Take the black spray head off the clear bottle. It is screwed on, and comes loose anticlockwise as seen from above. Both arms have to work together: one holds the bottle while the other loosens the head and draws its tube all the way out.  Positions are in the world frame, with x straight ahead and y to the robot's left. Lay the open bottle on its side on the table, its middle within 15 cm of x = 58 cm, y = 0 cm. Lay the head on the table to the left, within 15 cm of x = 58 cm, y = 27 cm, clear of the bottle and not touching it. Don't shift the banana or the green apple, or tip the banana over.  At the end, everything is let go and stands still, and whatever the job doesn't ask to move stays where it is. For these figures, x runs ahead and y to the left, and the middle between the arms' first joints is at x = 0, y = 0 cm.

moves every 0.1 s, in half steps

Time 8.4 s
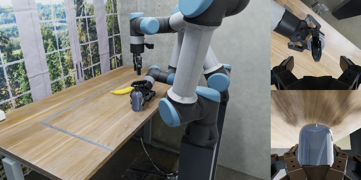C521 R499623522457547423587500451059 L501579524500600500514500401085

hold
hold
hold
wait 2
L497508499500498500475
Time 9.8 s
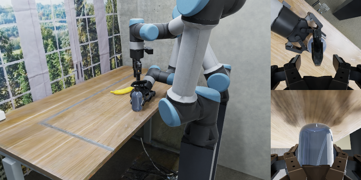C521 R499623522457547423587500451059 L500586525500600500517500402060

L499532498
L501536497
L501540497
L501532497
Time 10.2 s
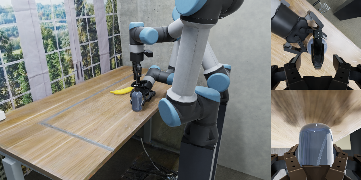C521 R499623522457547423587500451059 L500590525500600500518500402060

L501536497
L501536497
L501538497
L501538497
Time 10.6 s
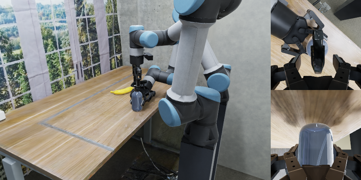C521 R499623522457547423587500451059 L500594525500600500519500402060

L501534497
L501528497
L501522497
L501516497
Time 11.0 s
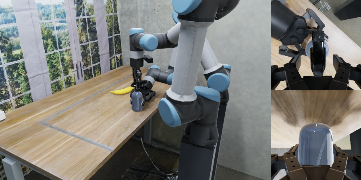C521 R499623522457547423587500451059 L500597525500600500519500402060

L501510497
L501506497
L501504497498500501460
L501504497498500501460
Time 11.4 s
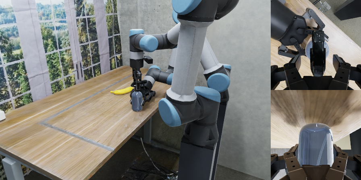C521 R499623522457547423587500451059 L500598525500600500519500402060

L502504499498484501460
L502502499500468500490
L502502499500446500460
L500500500500428500463
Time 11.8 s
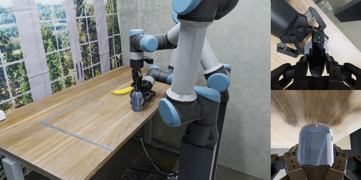C521 R499623522457547423587500451059 L500599524500600500530500405030

L502498499500416500470
L502498499500410500470
L502498499500406500470
L502498499500406500490
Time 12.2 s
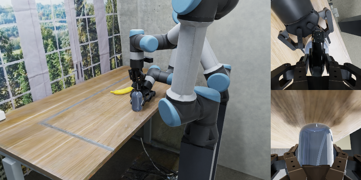C521 R499623522457547423587500451059 L500599524500600500562500422030

L502498499500406500490
L502496499500406500490
L502496499500412500490
L502494499500418500490
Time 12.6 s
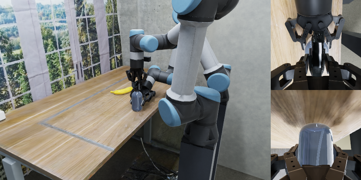C521 R499623522457547423587500451059 L500599524500600500587500451030

L502494499500424500490
L502496499500426500490
L501494502501428502490
L501494502501428502490
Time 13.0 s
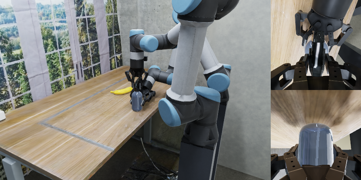C521 R499623522457547423587500451059 L500599524500600500598500480030

L501490502501430502490
L500488500500430500490
L500486500500434500490
L500484500500438500490
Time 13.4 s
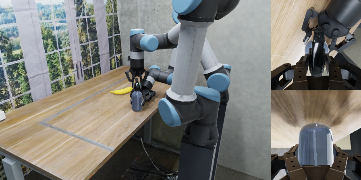C521 R499623522457547423587500451059 L500598523500600499600500509030

L500480500500446500490
L500476500500454500490
L500468500501468502490
L500460500503480501490
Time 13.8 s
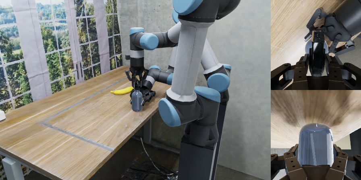C521 R499623522457547423587500451059 L500596523500600499596500529030

L500442500503488501490
L501424502
L502400499
L502382499
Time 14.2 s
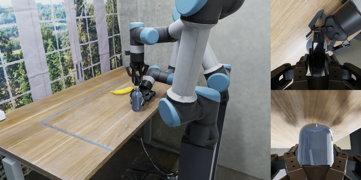C521 R499623522457547423587500451059 L501588523500600500595500532030

L504368492
L506360487
L507368481
L509376477
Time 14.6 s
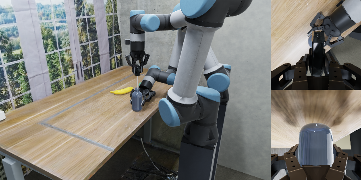C521 R499623522457547423587500451059 L501574522500600500595500533030

L509398477
L508416480
L506436484
L504452488
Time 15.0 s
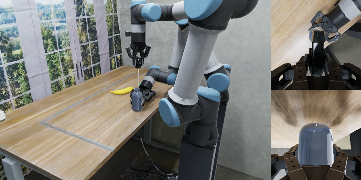C521 R499623522457547423587500451059 L502564520500600500594500533030

L504466492
L502476496
L502484496
L502488499
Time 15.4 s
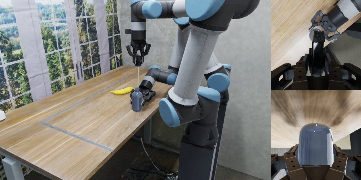C521 R499623522457547423587500451059 L502561519500600500594500533030

L502490499
L502490499
L500492500
L500494500
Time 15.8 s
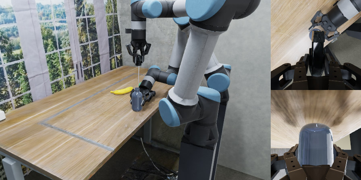C521 R499623522457547423587500451059 L502560519500600500595500533030

hold
hold
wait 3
L488506501503502501490
L477508501507502500490
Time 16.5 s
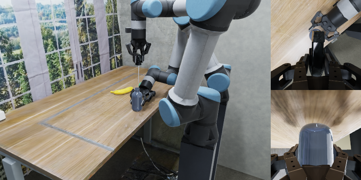C521 R499623522457547423587500451059 L502560519500600501595500532030

L469512501512502499490
R498496504505502497490 L462516501514502500490
R496492508509502492490 L457518500516502499490
R493486512514504488490 L455520501519502500490
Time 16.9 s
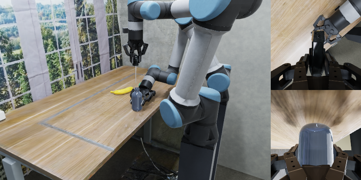C521 R499623522457549424587500451059 L498561519500600507595498532030

R494484513513504487490 L457518500516502499490
R491484516516506485490 L457520500517502501490
R491484516518506483490 L457520500516502499490
R489484517519508482490 L455520501519502500490
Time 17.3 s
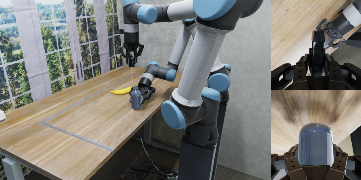C521 R499622524459556428586497449059 L492562519500599514595496530030

R489484517521508481490 L455520501518502498490
R488486518521508481490 L455520501519502500490
R489488519523508480490 L455520501519502500490
R487490520522508478490 L455520501519502500490
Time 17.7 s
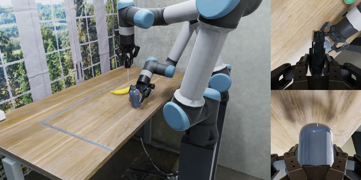C521 R497621526462566435584495446059 L487564519500597522595493529030

R489492519522508478490 L455520501517502501490
R489494519522508478490 L455520501516502499490
R489494519524508479490 L454522499516502499490
R487494520524508479490 L454522499518502498490
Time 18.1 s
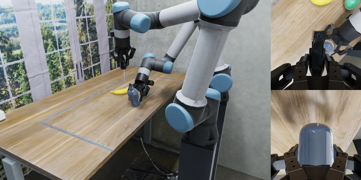C521 R496621529467575443581492442059 L482565519500596530596491528030

R488494518523508480490 L455522501518502498490
R486494519523508480490 L455522501519502500490
R487494520523508477490 L455522501519502500490
R487496520523508477490 L455524501519504500490
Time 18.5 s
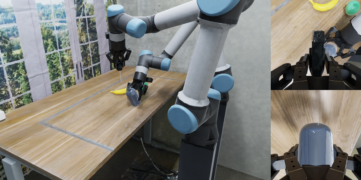C521 R495621531472583452578491439059 L476567519501593537596489526030

R487496520522508478490 L457522500517502501490
R487496520524508479490 L460526500516502499490
R487496520524510479490 L461530499516502499490
R486496522526510478490 L461534499516502499490
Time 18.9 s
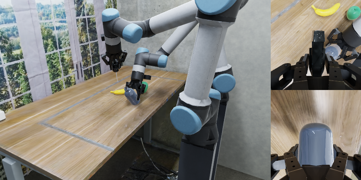C521 R494621534479590461575490435059 L471569520501590544596487524030

R487496520523508480490 L467534500516502499490
R487496520522508478490 L470538498516502499490
R487498520522508478490 L473540499516502499490
R487500520522508478490 L474544500516502499490
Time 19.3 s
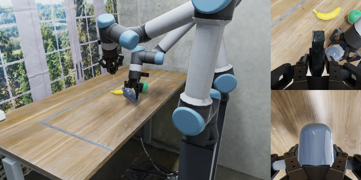C521 R493621537486595471572490431059 L467573520502586550596485522030

R488502518522508478490 L476544499514502500490
R489502519522508478490 L478546500514502500490
R489502519522508478490 L478548500513502498490
R489502519523508477490 L478548500513502498490
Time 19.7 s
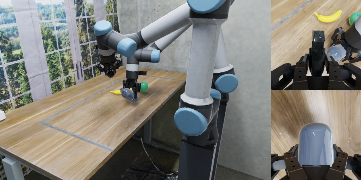C521 R491621540494598480569490428059 L464577520502583556597484521030

R489504519522508478490 L478548500513502498490
R487504520523508477490 L478548500513502498490
R487504520523508477490 L478550500514502500490
R486504522523508477490 L478550500514502500490
